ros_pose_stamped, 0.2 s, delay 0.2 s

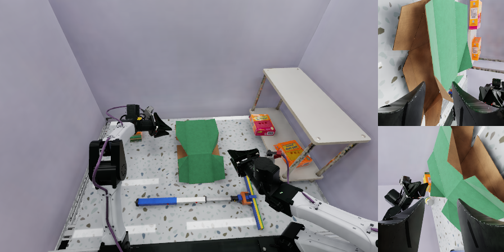R 309 -138 191, 95 14 -28, -23 -30 -93, 46. L 516 145 141, 36 -84 -41, -6 -46 89, 40. Camera -89 68 812, 68 -4 -73, -6 -100 0
right_pose: {position: {x: 0.3093, y: -0.1384, z: 0.1910}, orientation: {x: -0.671, y: 0.435, z: -0.450, w: 0.398}}
right_gripper: {position: 0.0465}
left_pose: {position: {x: 0.5163, y: 0.1450, z: 0.1408}, orientation: {x: 0.835, y: 0.070, z: 0.174, w: 0.517}}
left_gripper: {position: 0.0402}

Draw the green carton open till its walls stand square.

right_pose: {position: {x: 0.3223, y: -0.1412, z: 0.2043}, orientation: {x: -0.588, y: 0.498, z: -0.480, w: 0.419}}
right_gripper: {position: 0.0411}
left_pose: {position: {x: 0.5278, y: 0.1387, z: 0.1298}, orientation: {x: 0.822, y: 0.059, z: 0.104, w: 0.556}}
left_gripper: {position: 0.0356}
